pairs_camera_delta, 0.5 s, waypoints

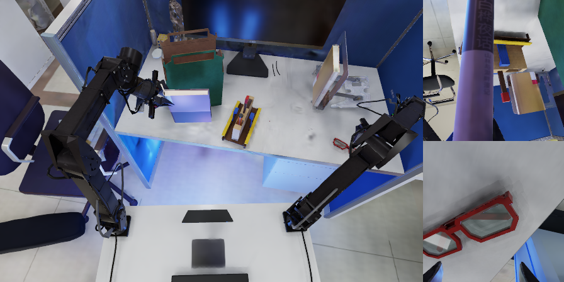R 570 27 914, -18 50 85, 25 86 -45, 58. L -130 -133 801, 70 24 67, 0 -94 33, 19. Camera 858, 1 -50 -86

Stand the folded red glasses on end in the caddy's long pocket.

R: position x=+13 y=+9 z=-11 rotation rx=-1.4 ry=+23.7 rz=+48.0 grip=+2 | L: position x=+0 y=+0 z=+0 rotation rx=+0.0 ry=+0.0 rz=+0.1 grip=-19
